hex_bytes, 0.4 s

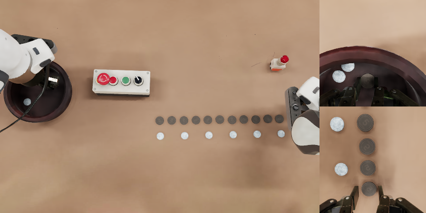R 459 874 127, 0 100 0, -1 0 100, 38. L -347 860 230, 1 100 0, 99 -1 -16, 26. Camera 892, 2 98 18, 100 -2 0

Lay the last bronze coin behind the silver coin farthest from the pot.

8018055FC7FF8007F66CF7E0802627815803730FFF
